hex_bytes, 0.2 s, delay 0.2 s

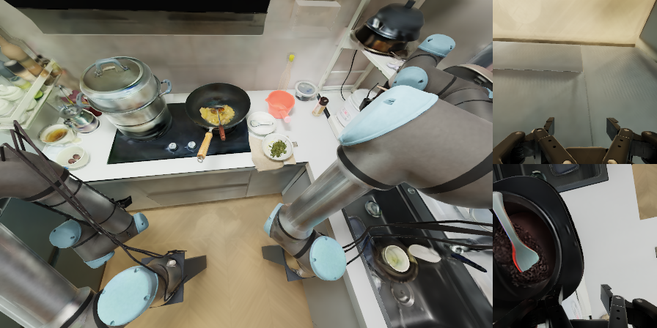R 602 525 547, 9 99 8, -99 9 7, 57. L -584 856 221, -10 79 61, -98 1 -17, 77. Camera 773, 6 89 46, 100 -7 0

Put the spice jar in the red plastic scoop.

60593B95D7D476B86E26B8008008008008008001D3
